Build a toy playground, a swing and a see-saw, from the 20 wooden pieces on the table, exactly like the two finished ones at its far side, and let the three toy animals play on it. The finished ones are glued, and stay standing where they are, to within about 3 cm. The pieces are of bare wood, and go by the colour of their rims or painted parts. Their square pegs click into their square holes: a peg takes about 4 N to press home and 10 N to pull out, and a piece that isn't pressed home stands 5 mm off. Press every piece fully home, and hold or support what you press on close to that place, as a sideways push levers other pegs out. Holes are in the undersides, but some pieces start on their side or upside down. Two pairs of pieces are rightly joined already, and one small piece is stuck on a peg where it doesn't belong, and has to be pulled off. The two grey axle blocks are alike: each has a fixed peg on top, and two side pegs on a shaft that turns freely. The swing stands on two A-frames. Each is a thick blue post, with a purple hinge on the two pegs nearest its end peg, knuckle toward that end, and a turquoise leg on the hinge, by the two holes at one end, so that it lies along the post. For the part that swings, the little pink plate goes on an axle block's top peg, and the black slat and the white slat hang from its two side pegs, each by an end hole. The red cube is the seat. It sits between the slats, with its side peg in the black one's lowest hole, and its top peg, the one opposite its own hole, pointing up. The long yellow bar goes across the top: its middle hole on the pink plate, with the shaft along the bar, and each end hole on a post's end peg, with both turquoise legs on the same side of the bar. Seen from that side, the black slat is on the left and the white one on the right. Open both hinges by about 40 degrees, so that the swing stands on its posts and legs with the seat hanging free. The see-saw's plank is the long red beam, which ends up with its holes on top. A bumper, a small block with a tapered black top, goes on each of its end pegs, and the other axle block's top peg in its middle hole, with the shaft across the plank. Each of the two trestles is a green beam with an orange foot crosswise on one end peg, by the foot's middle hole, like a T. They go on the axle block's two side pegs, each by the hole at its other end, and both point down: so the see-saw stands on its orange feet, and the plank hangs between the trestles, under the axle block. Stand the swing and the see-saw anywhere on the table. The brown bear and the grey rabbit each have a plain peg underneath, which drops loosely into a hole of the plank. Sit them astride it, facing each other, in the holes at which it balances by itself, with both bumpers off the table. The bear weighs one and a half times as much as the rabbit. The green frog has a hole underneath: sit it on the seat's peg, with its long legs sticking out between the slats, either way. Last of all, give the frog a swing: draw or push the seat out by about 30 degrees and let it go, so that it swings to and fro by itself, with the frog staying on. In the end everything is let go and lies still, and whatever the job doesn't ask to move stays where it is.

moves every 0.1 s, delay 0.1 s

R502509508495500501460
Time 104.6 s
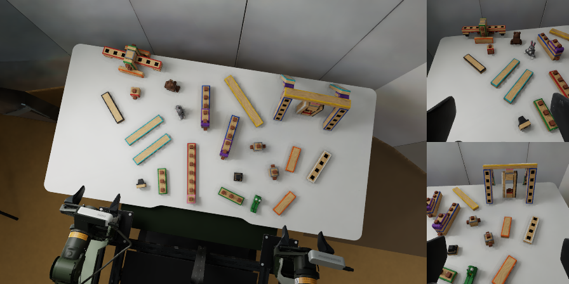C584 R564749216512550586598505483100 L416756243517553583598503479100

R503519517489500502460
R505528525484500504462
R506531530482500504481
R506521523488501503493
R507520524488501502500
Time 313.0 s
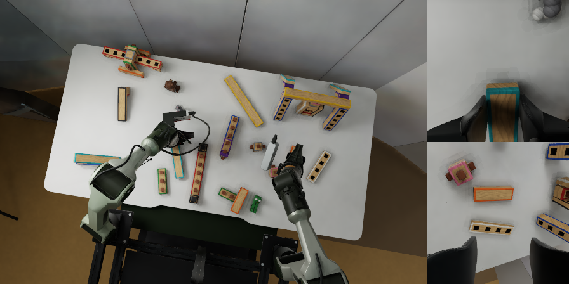C584 R566776260528593525530467589045 L461822286501600500599499516031

R509497487507523513500
R508496488507523513500
R507496488508523512500
R506496488508523512500
R506496488508523512500
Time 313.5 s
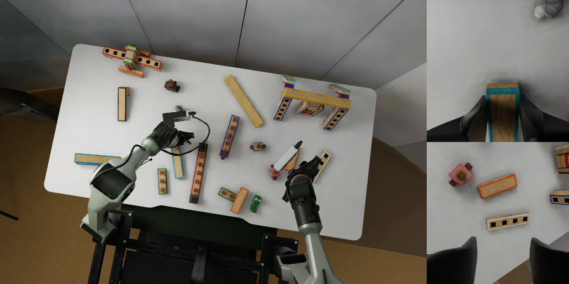C584 R570774253523594525561466571045 L461822286500600500599499516031

R506496489508523513500
R505496490509523513500
R504496490509523513500
R504496491509523512500
R504495491509523512500
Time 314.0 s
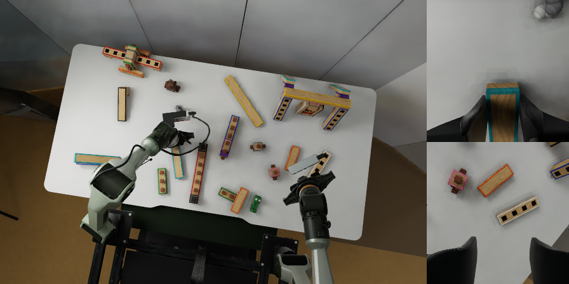C584 R573772248518594528583470547045 L461822286500600500599499516031

R503495492510523512500
R503494492510523512500
R502495493510523512500
R502494493510523512500
R502494493510523512500
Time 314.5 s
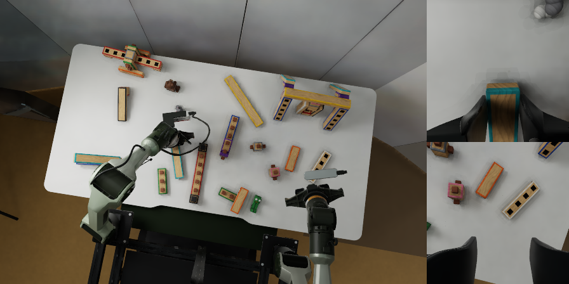C584 R576770242515593533597480512045 L461822286500600500599499516031

R502494494510521512500
R500496498508515509500
R500497499508513508500
R500496499508514508500
R501496499508515508500
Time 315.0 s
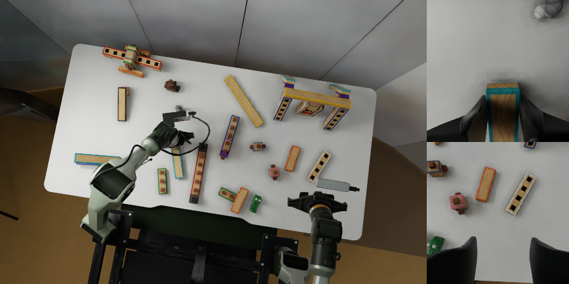C584 R577768239514592538599489490045 L461822286500600500599499516031

R500495499508515508500
R500495498509515508500
R500496500507511506500
R500498503505506504500
R499498505503503503500
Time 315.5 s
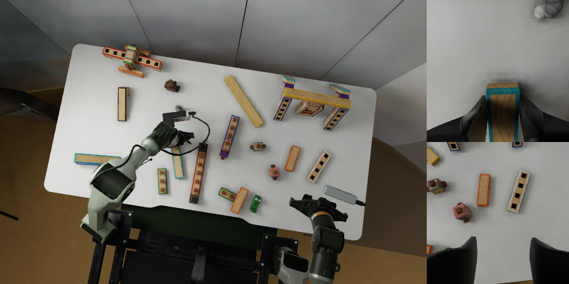C584 R577767237514590542596499471045 L461822286500600500599499516031

R499499505503501502500
R499499505
R500499505
R500499504
R500499503
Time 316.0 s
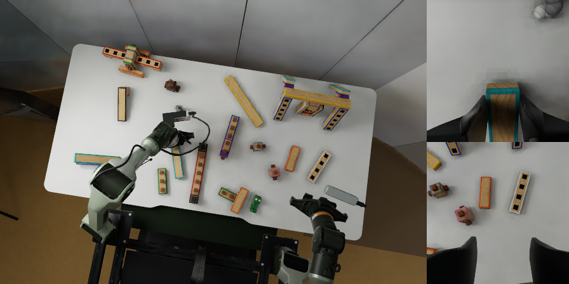C584 R577766238513589544595501469045 L461822286500600500599499516031

hold
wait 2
L500502500
L500505500
L500508500
L500507499
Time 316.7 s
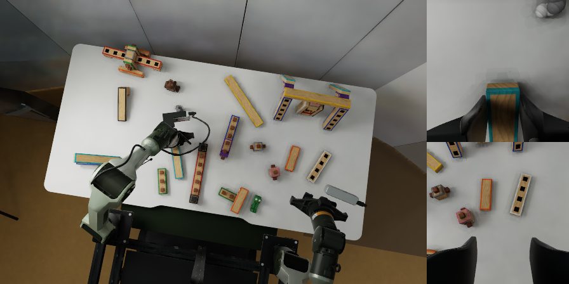C584 R577766238513589544595502470045 L461822286500600500599500516031

L500505500
L500502500
L500502500
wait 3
L500501500501500499519
L500501500501500499519
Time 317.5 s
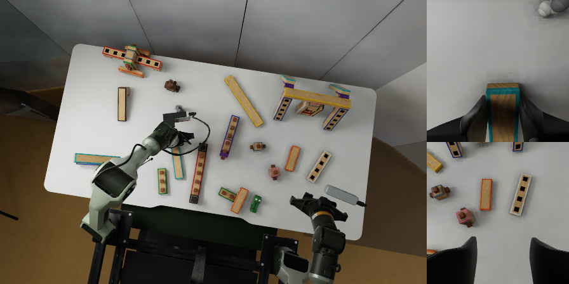C584 R577766238513589544595502470045 L461824286500600500599500516032

L500501500500500500516
hold
L499500498
hold
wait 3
L500490500
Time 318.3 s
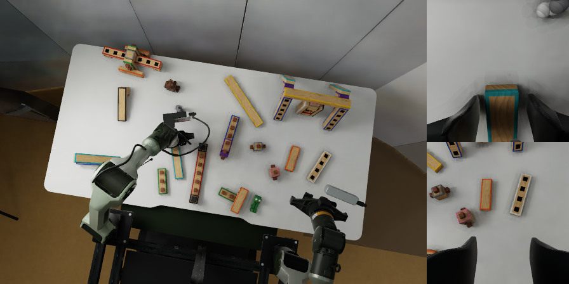C584 R577766238513589544595502470045 L461824286501600501599499516049

L500481500
L500475500
L502471502
L502479502
L502487502
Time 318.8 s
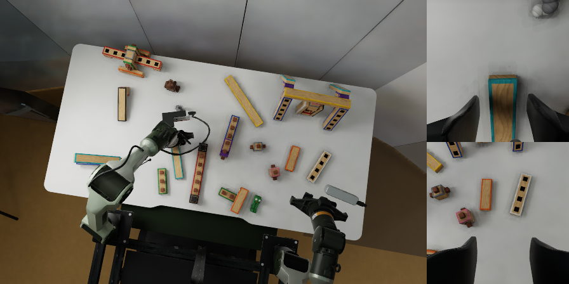C584 R577766238513589544595502470045 L461818286500600499599500516049

L501493501
L501495502
L501495502
L501495502
L501496502
L501497501
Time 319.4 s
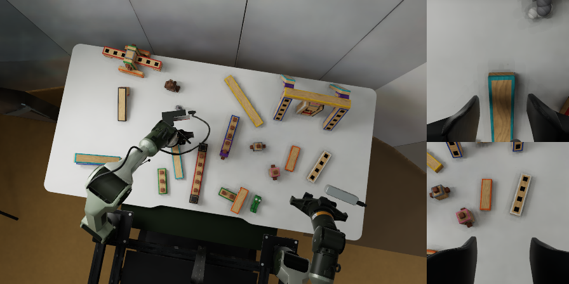C584 R577766238513589544595502470045 L461816286500600500599500516049

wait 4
L500507500
L500512500
L500515500
L499514499
L499514499
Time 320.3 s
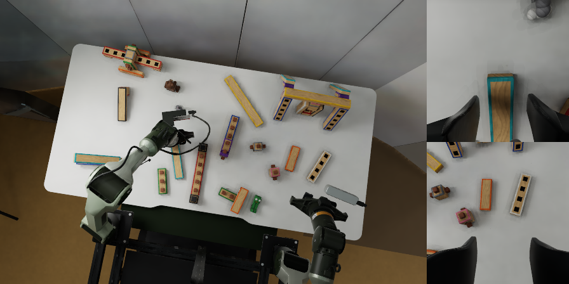C584 R577766238513589544595502470045 L462817286500600500599500516049

L498515498
L498517497
L498517497
L498517497
L498514497
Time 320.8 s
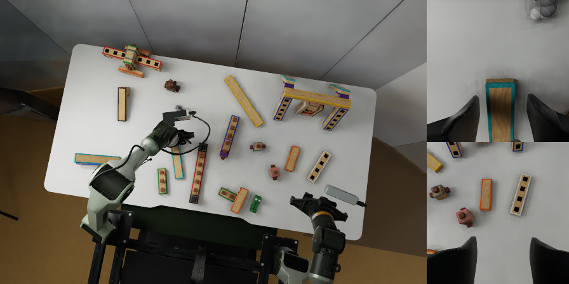C584 R577766238513589545595502470045 L462821287501600500599499516049

L497511497
L498509497
L498508497
L498507497
L498507497
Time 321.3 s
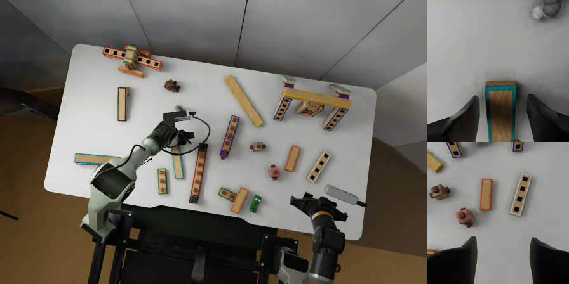C584 R577766238513589545595502470045 L462822286501600500599499516049

L498506498
L499504499
hold
hold
hold
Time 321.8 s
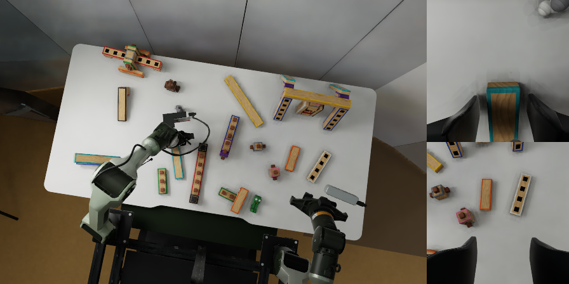C584 R577766238513589545595502470045 L461823286500600500599500516049

L500500500499500500460
L500500500499500500460
L500500500499500500466
L500499500500500500470
L500499500500500500470
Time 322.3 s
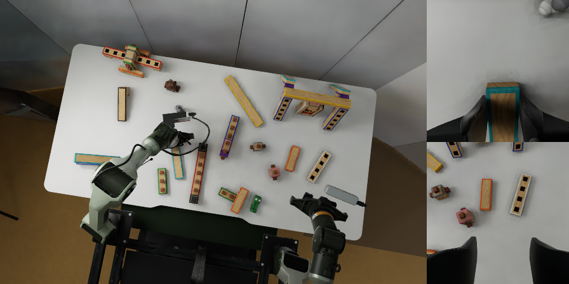C584 R577766238513589545595502470045 L461824286500600500599500516031

L500499500500500500470
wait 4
L503487503501503499490
L505475504502505499490
L510469509505512499490
L515468513508517500490
L518473515509522501490
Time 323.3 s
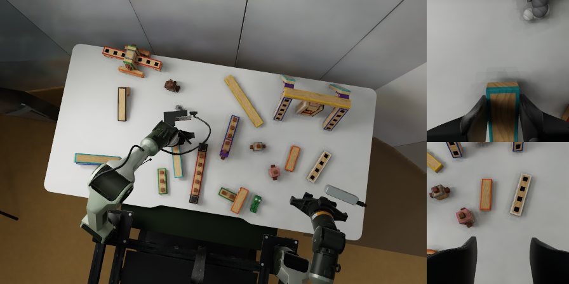C584 R577766238513589545595502470045 L463818288502600502599498510031

L519478514510525503490
L518480513510526504490
L518482513509526504490
L518482512509525504490
L518483512509525505490
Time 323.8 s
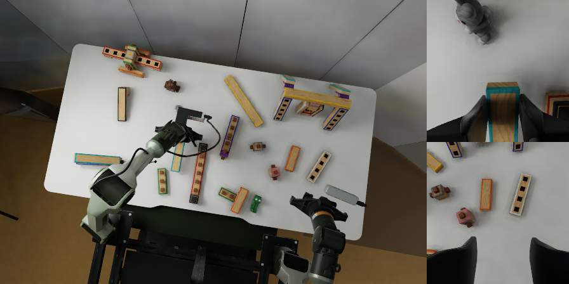C584 R577766238513589545595502470045 L471811293502599512598501479031

L518485510509525506490
L519486510509526506490
L519488509509526507490
L518489509509525508490
L518489508509525508490
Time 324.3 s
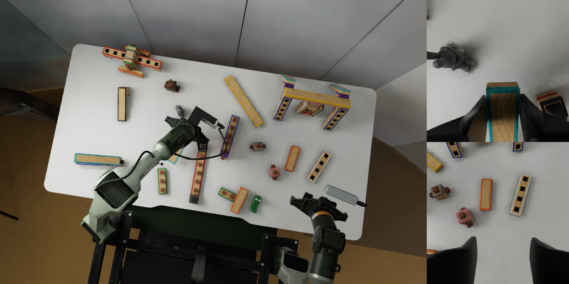C584 R577766238513589545595502470045 L480805297502597524583512446031

L519489508508525508490
L519490507508525509490
L519490507509525509490
L519490506509524510490
L520491506509524510490
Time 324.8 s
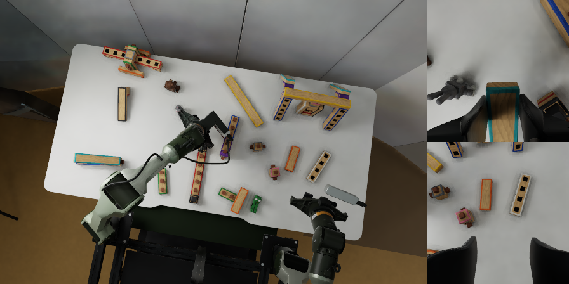C584 R577766238513589545595502470045 L487803300501595532562524426031

L520491505509524510490
L520491504509524510490
L520491504509524511490
L521491504509523511490
L521492503509523512490
